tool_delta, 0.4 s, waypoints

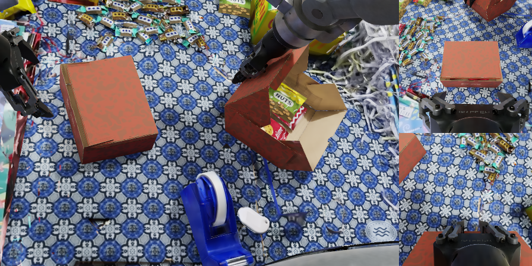R 287 798 595, -18 98 12, 54 -1 84, 30. L -65 723 455, 49 85 17, 34 0 -94, 101. Camera 855, 22 85 48, 97 -25 0

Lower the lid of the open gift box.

R493498491500514500501 L500500500500500500501
